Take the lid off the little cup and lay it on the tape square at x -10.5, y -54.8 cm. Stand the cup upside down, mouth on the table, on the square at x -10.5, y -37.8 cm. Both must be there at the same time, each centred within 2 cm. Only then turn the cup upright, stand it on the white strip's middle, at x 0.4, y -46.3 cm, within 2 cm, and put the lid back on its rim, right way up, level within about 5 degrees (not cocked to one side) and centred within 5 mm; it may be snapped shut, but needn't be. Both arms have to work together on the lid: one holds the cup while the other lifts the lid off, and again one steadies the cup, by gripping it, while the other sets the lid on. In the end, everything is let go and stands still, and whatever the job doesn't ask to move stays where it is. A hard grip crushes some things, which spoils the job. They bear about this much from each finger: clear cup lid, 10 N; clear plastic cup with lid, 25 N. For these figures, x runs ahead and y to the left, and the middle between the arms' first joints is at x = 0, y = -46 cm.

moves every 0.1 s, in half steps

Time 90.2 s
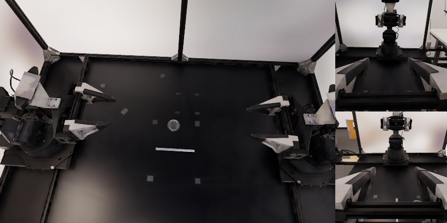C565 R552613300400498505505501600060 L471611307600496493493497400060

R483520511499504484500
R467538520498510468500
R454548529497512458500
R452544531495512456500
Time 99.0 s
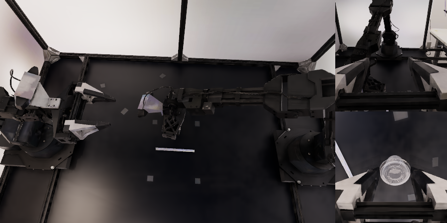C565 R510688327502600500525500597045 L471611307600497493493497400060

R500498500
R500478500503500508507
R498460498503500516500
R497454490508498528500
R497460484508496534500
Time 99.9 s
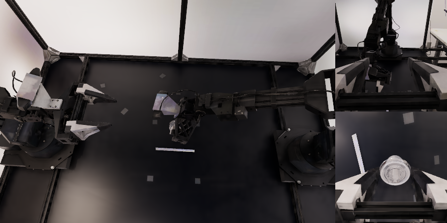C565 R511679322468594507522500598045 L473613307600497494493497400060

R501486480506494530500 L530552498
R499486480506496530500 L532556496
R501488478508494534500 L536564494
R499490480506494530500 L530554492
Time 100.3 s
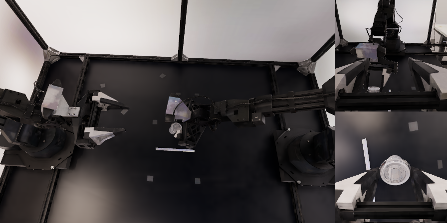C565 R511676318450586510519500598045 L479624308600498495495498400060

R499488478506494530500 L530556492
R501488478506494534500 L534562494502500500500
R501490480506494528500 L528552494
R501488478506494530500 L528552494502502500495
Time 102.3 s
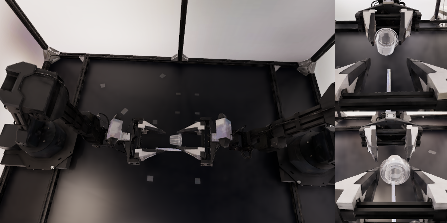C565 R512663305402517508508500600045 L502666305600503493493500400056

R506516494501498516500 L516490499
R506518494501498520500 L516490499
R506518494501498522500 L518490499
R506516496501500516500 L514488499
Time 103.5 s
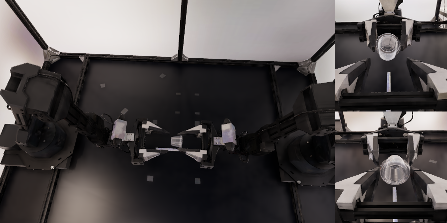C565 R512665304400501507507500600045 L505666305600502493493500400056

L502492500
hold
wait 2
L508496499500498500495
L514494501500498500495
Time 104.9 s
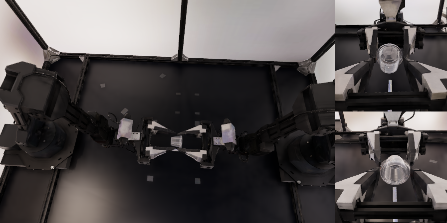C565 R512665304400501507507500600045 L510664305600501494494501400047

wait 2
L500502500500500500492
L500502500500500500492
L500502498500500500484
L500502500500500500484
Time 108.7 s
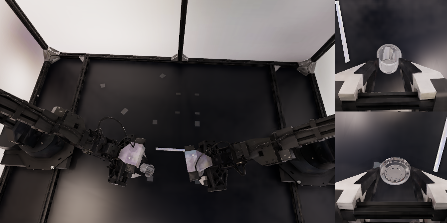C565 R529685283466594496487499599045 L486676284555582483472499404030

R508522469507492455500 L480502475511512519490
R506520470505492458500 L493498486507508510490
R503512478504494472500 L500498496
R503514484503494478500 L502496496
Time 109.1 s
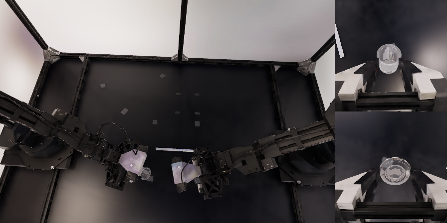C565 R531688279487599499484499599045 L484676282549586484468500405030

R501514488503496482500 L504498496
R501514488503496482500 L504496496
R499508490501496488500 L502498496
R497508492501498492500 L502498496
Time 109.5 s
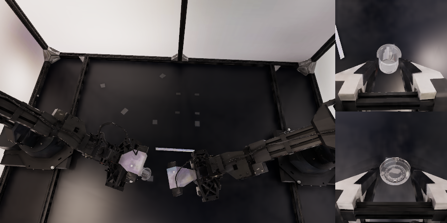C565 R532691278497600500482499598045 L484676282549586484468501405030

R498510494499498492500
R498512494499498492500
R498508494500498494500
R496504496
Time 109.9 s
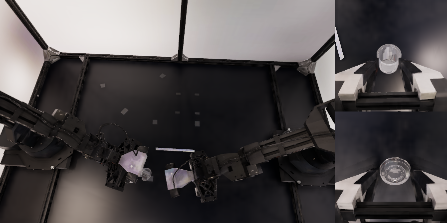C565 R532693278501600501482499598045 L484676282549585484467501405030

R496500494
R498500496
R498500496
R498500496
R498500496
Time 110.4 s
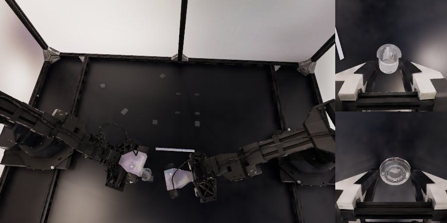C565 R531692278501600501481499598045 L484676282549585484467501406030

R498500496
hold
hold
hold
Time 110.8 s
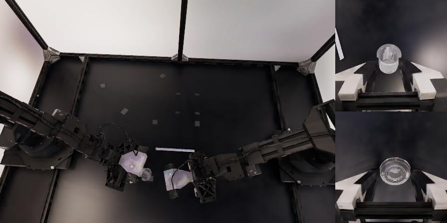C565 R531692278501600501481500598045 L484676282549586484467501406030

R500498498500500500516
R502500500500500500516
R500500500500500500510
R500500504
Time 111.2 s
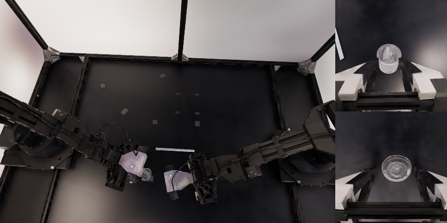C565 R531692277501600500480500598059 L484676282549586484467501406030

R500500504
R500500504
R500500504
R498480504499502512500
R498460504495502522500
R499450510494502534500
R499448516493504541500
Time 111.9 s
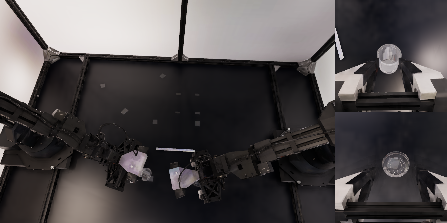C565 R531688277488599498481500598059 L484676282549586484467501406030

R502456526493508545500 L506510498505498516490
R504464532493510545500 L512520497510498529490
R506468534493510547500 L516524495513500541490
R506470534493510547500 L518524495515500543490
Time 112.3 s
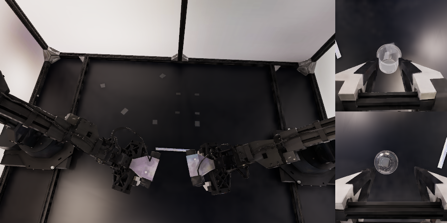C565 R531682282462592495485499599059 L486679281533594489467500405030

R506470534493510549500 L518522497515500543490
R506470534493512549500 L520522497515498543490
R508472534495510546500 L518522499513498539490
R506474526495506542500 L516520499512498535490
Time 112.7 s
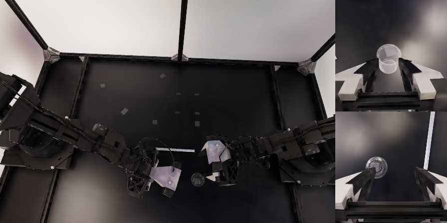C565 R532677288438578494490500600059 L489684280508600498468500405030

R507482522498506530500 L512510501507498522490
R508484524498512530500 L508508501503500512490
R508484526496514530500 L506506504
R506484524496510530500 L504508504500500504490
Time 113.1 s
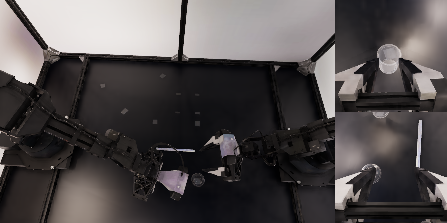C565 R532674291424565497495499600059 L490687279500600500467500406030

R505490516499506518500 L504500506
R507492514499504514500 L504498506
R507494512499504516500 L502500506
R507490514499504520500 L502500506
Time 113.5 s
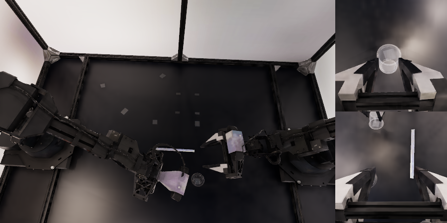C565 R533671293417555498497499600059 L490687279499600501467500406030

R507494514499504518500 L502500506
R509498513497504516500 L502502506
R509502509497504508500 L504500506
R508506505 L504500506
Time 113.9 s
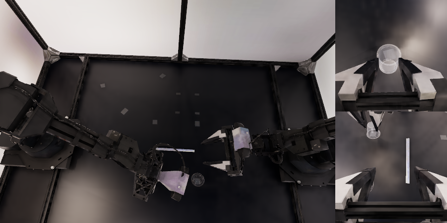C565 R533669295412547500499499600059 L490687279499600500467500406030

R506510502 L502502506
R506510502 L502502504
R506508502 L502502506500498500524
R504508500 L502502506500498500524
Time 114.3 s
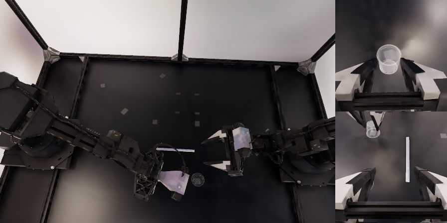C565 R533670295412548500500500600059 L490688279499600500467500405043

R504506500 L500500504500498500517
hold
L500496500
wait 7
L500498500500500498492
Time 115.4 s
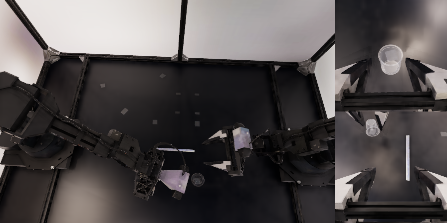C565 R534671295412548500500500600060 L490688280499600500468500405052

L500498500500500498492
L500498498500500498484
L500498500500500500484
L496500500500500500484
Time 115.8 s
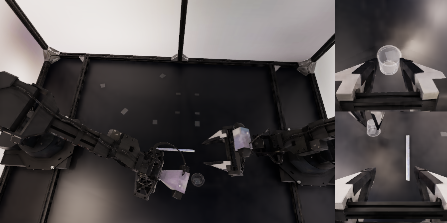C565 R534671295412548500500500600060 L490688280499600500468500405033

L498500500500500500484
L498500500500500500484
L498502500500500500492
L498500502500500500492
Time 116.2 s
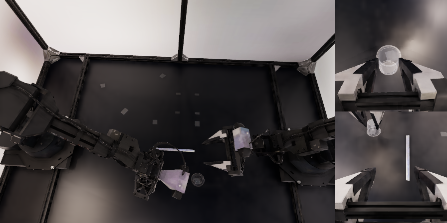C565 R534671295412548500500500600060 L490687280500600500468500405031

L500486502498500494492
L504470504495498486490
L513464511492496474490
L519468521490494469490
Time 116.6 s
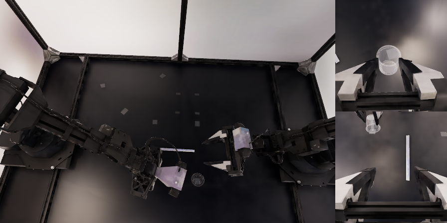C565 R534671295412548500500500600060 L491683281510599497469500405031

R494498502500500506500 L524476529490490463490
R490496507501502512500 L526480532489490459490
R489494509501502516500 L528482532489490457490
R491494511501504516500 L530482532489490457490
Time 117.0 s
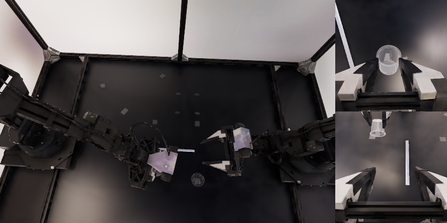C565 R532670296409542500500500600060 L496678286535593492475501403031

R491494513501504516500 L530482532489490457490
R491494513501504518500 L528482532489490457490
R491494513501504518500 L528482532491490456490
R491494513501504518500 L528484534491490456490
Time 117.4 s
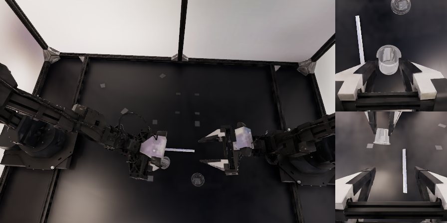C565 R530669297405533502502500600060 L501674292559580489482500402031

R491494513501504516500 L528484532493492456490
R491492513501504516500 L528484532495494456490
R489492513501504518500 L528482534495488456490
R489490513499504518500 L526484534493486456490
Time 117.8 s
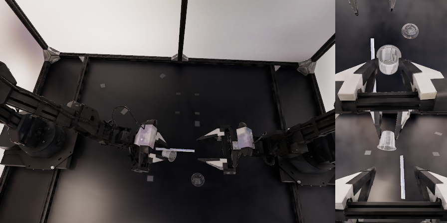C565 R529669299403524504504500600060 L506669297579560489486501401031

R487488513499502520500 L526490536495488458490
R485486513501502520500 L524494535495492460490
R485486513501504520500 L520496533495492460490
R485486511501502520500 L520496531497492458490
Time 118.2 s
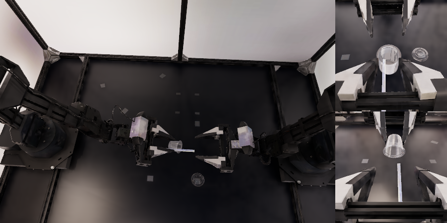C565 R527668300401514505505500600060 L510665302593536493492500400031

R485486511501502520500 L513502521497494458490
R485488513501504520500 L507506516497496458490
R485488509501504516500 L501508508497498458490
R484488507501502514500 L498510504499500456490
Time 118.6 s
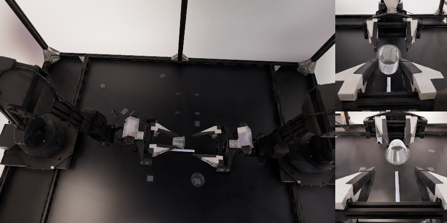C565 R525667302400505507507500600060 L512663304599509494494500400031

R482490507501502510500 L496514502500500474490
R482492505500500506500 L496514502499500490490
R480492505 L498512502
R478494505 L500514502
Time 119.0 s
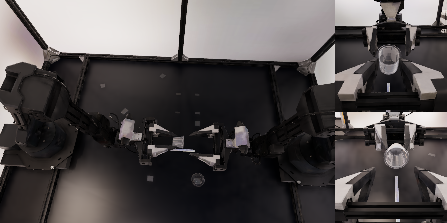C565 R522666302400502507507500600060 L512663304600500494494500400031

R474496504 L500514502
R474494504 L500514502
R478496503 L500510502
R480496503 L500506502
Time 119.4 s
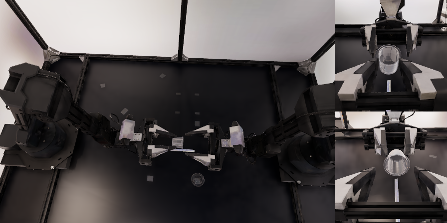C565 R518667303400502507507500600060 L511665305600501494494500400031

R480496505
R478494505
R480492505
R486492505
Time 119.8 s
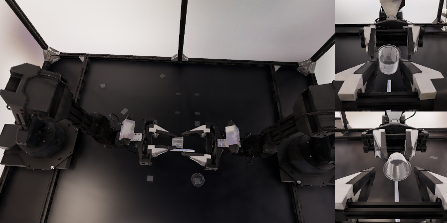C565 R515667303400502507507500600060 L511665305600501494494500400031

R492494503
R496494502
R496492504
R496492502
R496492502
R498494502
R498494504
R498494500
R500494500
R500494500
R500494500
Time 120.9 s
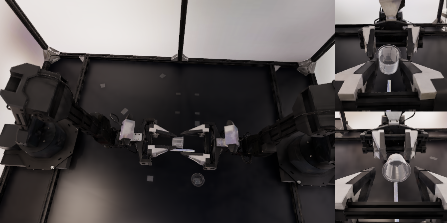C565 R515666303400502507507500600060 L511665305600501494494500400031

R500496498
hold
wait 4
R500500500500500500494 L500498502500500498504
R500500500500500500494
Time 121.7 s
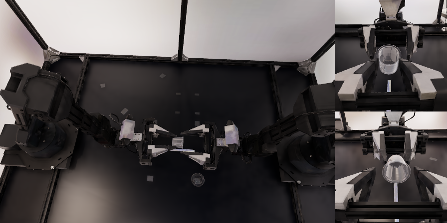C565 R515666303400502507507500600056 L511665305600501494494500400031

R500500500500500500488
R500500498500500500488
R500500500500500500488
R500500500500500500488
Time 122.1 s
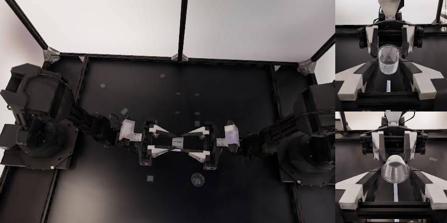C565 R515666303400502507507500600040 L511665304600501493493500400031

R500500498500500500488
R500500500500500500488
R500500498500500500494
R500500498500500500494
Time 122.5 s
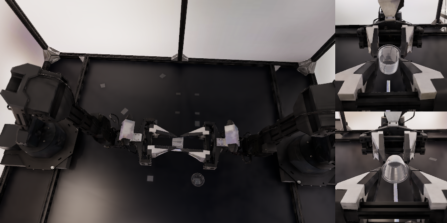C565 R515666303400502507507500600039 L511665304600501493493500400031

R500500498500500500494 L500500500500500500519
R500500500500500500504 L502500500500500500519
L500500502500498500513
hold
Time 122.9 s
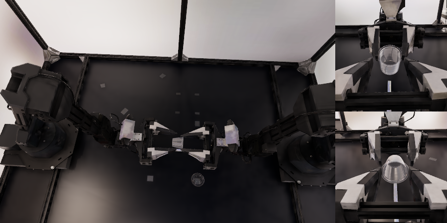C565 R515666303400502507507500600039 L512665305600500494494500400048

hold
L500502496
L500502496
L472502500
L446500499502502502500
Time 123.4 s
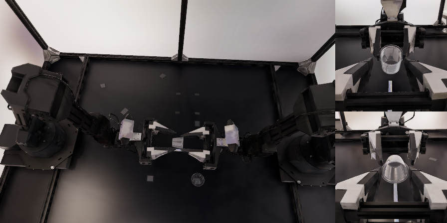C565 R515666303400502507507500600039 L510665305600500495495500400048

R498504500499500492500 L432510502503502508500
R498508500499500484500 L432514502501500510500
R496514500498500472500 L442522506501500516500
R494518502498500462500 L448530503501500522500
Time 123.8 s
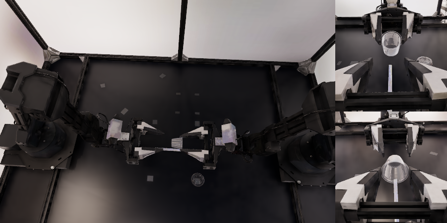C565 R514667303401513507507500600039 L500669306600507495495500400048

R494520502497500456500 L452536505502500526500
R494522502497500454500 L452540507502498526500
R494522504497500454500 L452540507502498526505
R492522507499502454500 L452542507502498528505
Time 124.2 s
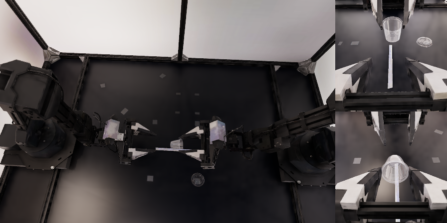C565 R514671303408539506507500600039 L493675307597522495495500400051

R492520507499502454500 L452540507502498528500
R492518507497502456500 L452542507502500528500
R492516505497502456500 L450544507502500528500
R491516509497502456500 L450544507502498528500
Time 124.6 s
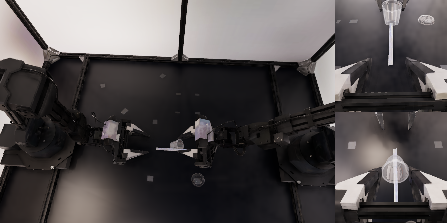C565 R513675304422563506507499600039 L487682307593537496495500400053

R490514505495502454500 L464528506501498518500
R490512501491500460500 L478514503501500510500
R493510508496504470500 L486506503
R495516512502504466500 L488502503
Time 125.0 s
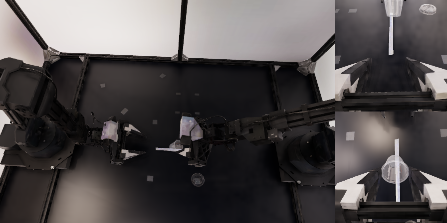C565 R512676304438578504508502600039 L484684308591541496495500400053

R495520512503500460500 L488504503
R493522508499500456500 L488502503
R492522505497500454500 L490502501
R492522507497502454500 L494502500
